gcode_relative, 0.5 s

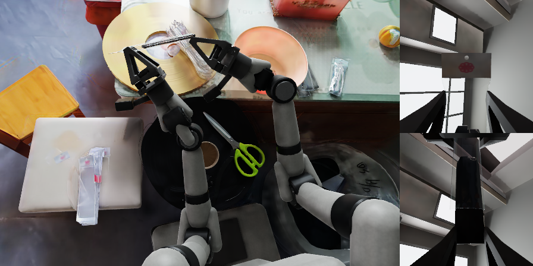R 542 41 253, 49 83 27, -66 16 73, 29. L 556 188 226, 71 45 53, -66 17 73, 42. Camera 150 173 719, 34 -18 -92, -22 -97 11

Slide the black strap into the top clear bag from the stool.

T1 G91 G1 X-0.7 Y10.5 Z-1.8 A0.0 B0.0 C0.0 S15.6
T2 G91 G1 X0.0 Y0.0 Z0.0 A0.0 B0.0 C0.0 S30.4
